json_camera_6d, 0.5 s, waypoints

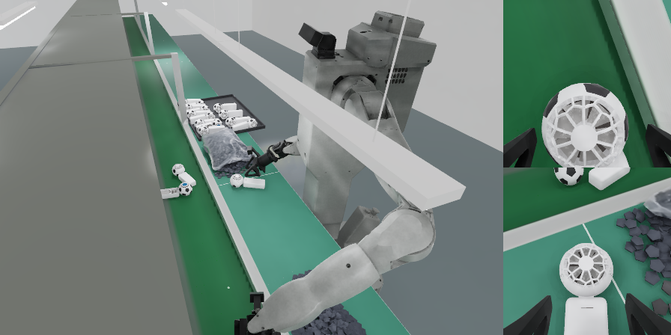R -22 18 1520, -79 49 38, 5 -57 82, 60. L 16 509 931, -1 52 85, 100 -1 2, 87. Camera 965, 0 -83 -56
{"right": {"position": [-0.022, 0.018, 1.520], "rotation": [-0.617, -0.664, -0.422, 0.046, -0.565, 0.824], "gripper": 0.060}, "left": {"position": [0.016, 0.509, 0.931], "rotation": [-0.021, -0.852, 0.523, 1.000, -0.015, 0.015], "gripper": 0.087}}

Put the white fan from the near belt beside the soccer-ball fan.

{"right": {"position": [-0.021, 0.018, 1.520], "rotation": [-0.617, -0.664, -0.422, 0.046, -0.566, 0.823], "gripper": 0.062}, "left": {"position": [0.015, 0.517, 0.945], "rotation": [-0.032, -0.854, 0.520, 0.999, -0.022, 0.025], "gripper": 0.086}}
